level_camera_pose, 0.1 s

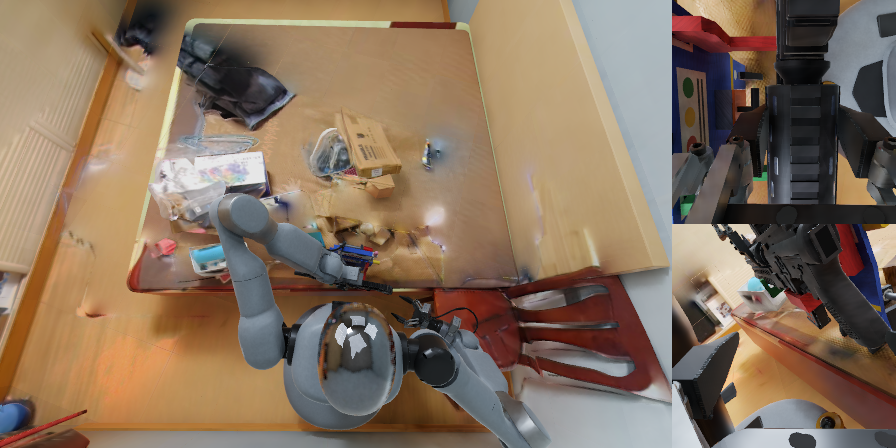R 262 1227 61, -86 12 49, 48 50 72, 98. L 69 1187 151, 30 95 -4, -21 2 -98, 45. Camera 1454, 1 95 32, 100 -1 0
R565807265414512549548550572098 L517797288530595496479502402045

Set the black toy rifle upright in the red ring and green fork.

L517797287530595496479502402000
